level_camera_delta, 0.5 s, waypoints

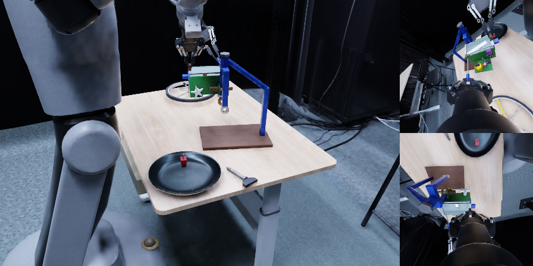R -36 377 1124, -4 87 49, -100 0 -8, 10. L 64 400 1282, 49 74 -47, -85 52 -7, 12. Camera 628, 0 49 87, 100 1 0

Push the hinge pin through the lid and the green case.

R499507499500500500490 L500500500500500500488
